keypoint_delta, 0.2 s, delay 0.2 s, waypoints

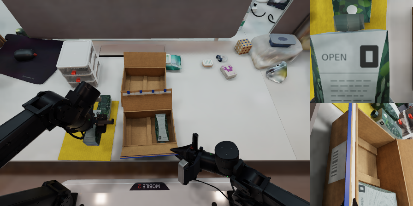R 70 603 154, -85 38 36, -4 -74 68, 4. L -216 568 233, -2 97 24, 100 2 1, 49. Camera 704, 0 86 50, 100 -1 0

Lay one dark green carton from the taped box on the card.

R500500499500497505500503499 L445507487463499498545501499
